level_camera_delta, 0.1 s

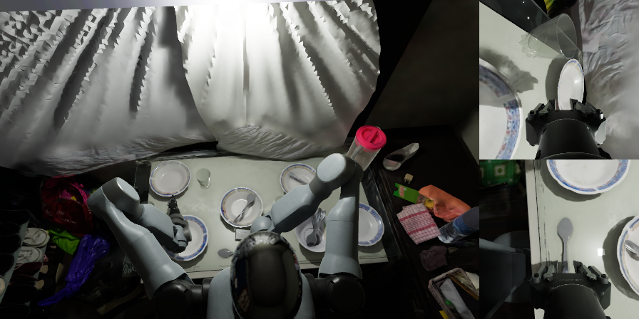R 1 1318 348, -25 97 1, 4 0 100, 34. L -331 1275 587, -25 54 80, -17 -84 51, 31. Camera 1352, -1 84 54, 100 1 0

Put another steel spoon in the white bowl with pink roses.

R492516500501500501493 L500500500500500500501
